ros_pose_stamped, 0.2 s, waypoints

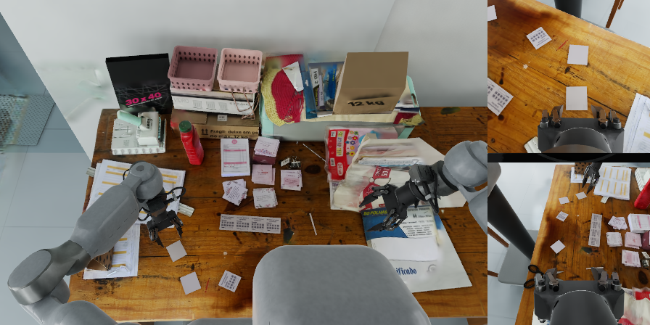R 378 -282 293, -6 49 -87, 99 12 0, 71. L 404 264 40, -29 -17 -94, -48 87 0, 60. Camera -20 52 1297, 49 -1 -87, -1 -100 1
right_pose: {position: {x: 0.3780, y: -0.2824, z: 0.2927}, orientation: {x: -0.640, y: -0.724, z: -0.170, w: 0.193}}
right_gripper: {position: 0.0707}
left_pose: {position: {x: 0.4035, y: 0.2645, z: 0.0401}, orientation: {x: 0.246, y: -0.954, z: 0.044, w: 0.165}}
left_gripper: {position: 0.0600}

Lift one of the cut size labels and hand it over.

right_pose: {position: {x: 0.3781, y: -0.2824, z: 0.2928}, orientation: {x: -0.640, y: -0.724, z: -0.171, w: 0.193}}
right_gripper: {position: 0.0697}
left_pose: {position: {x: 0.3981, y: 0.2610, z: 0.0354}, orientation: {x: 0.246, y: -0.954, z: 0.044, w: 0.167}}
left_gripper: {position: 0.0597}
